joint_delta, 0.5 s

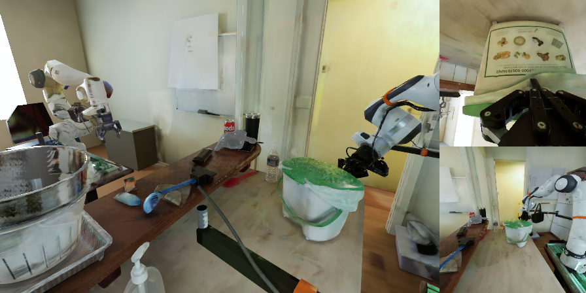R joints -39 12 -21 -117 49 90 -140, 400 -292 172, 40 71 -58, -88 48 -1, 0. Camera 259 590 580, 61 -72 -34, -76 -65 0

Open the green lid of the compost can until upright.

R485469490544523393558500
